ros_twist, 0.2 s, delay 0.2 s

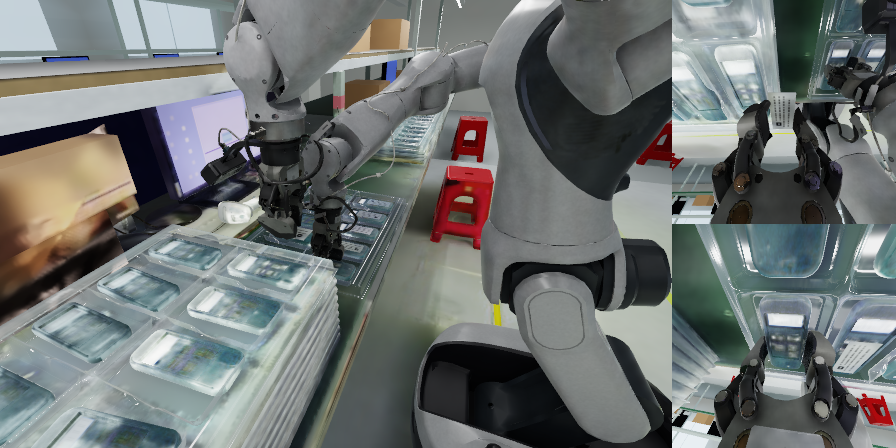R 387 187 18, 1 12 -99, -3 -99 -12, 51. L 390 331 198, 0 0 -100, -4 -100 0, 30. Camera 157 718 457, 31 -81 -50, -93 -36 0

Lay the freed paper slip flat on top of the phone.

right_twist: {linear: {x: -0.001, y: -0.003, z: 0.029}, angular: {x: 0.00, y: -0.01, z: 0.01}}
right_gripper: {position: 0.066}
left_twist: {linear: {x: 0.000, y: 0.000, z: 0.000}, angular: {x: 0.00, y: 0.00, z: 0.00}}
left_gripper: {position: 0.016}
